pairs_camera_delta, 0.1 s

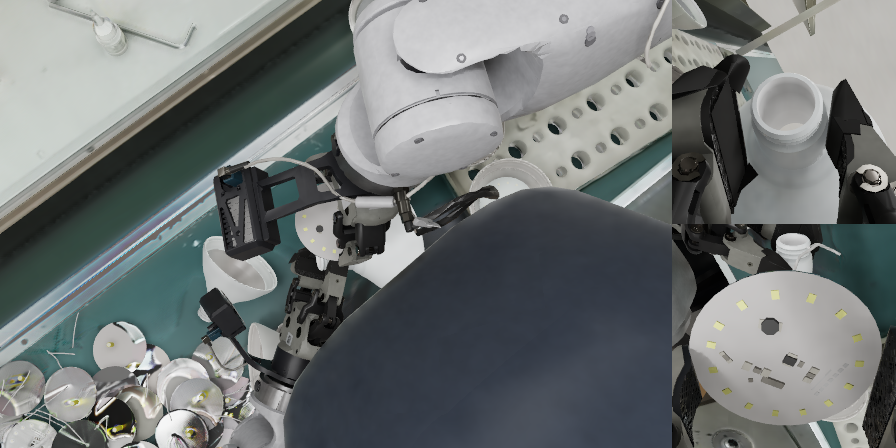R 3 -4 659, -22 35 91, -22 -93 30, 77. L -5 37 791, 29 -95 -5, 35 16 -92, 32. Camera 1049, 0 -16 -99

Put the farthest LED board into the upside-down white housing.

R: grip=-11 | L: position x=-1 y=+0 z=-1 rotation rx=-6.7 ry=+22.2 rz=+1.3 grip=-32
